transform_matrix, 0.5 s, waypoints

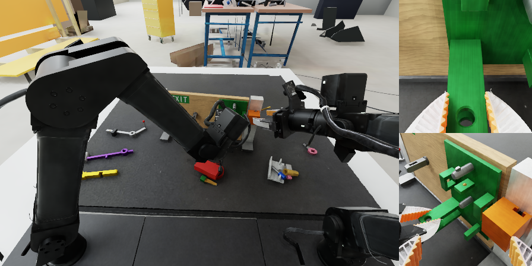R 301 -180 193, 71 57 -41, 63 -78 0, 60. L 343 -61 83, 86 -14 -50, -16 -99 0, 24. Camera -123 -2 487, 76 2 -65, 2 -100 0
right matrix: 0.318 0.625 0.713 0.301 0.254 -0.780 0.572 -0.180 0.914 0.000 -0.407 0.193; gripper: 0.060
left matrix: 0.493 -0.161 0.855 0.343 -0.083 -0.987 -0.138 -0.061 0.866 -0.003 -0.500 0.083; gripper: 0.024

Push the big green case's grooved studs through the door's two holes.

right matrix: 0.317 0.626 0.712 0.301 0.254 -0.780 0.572 -0.180 0.914 -0.001 -0.406 0.193
left matrix: 0.488 -0.159 0.858 0.343 -0.076 -0.987 -0.140 -0.063 0.870 0.004 -0.494 0.085; gripper: 0.052
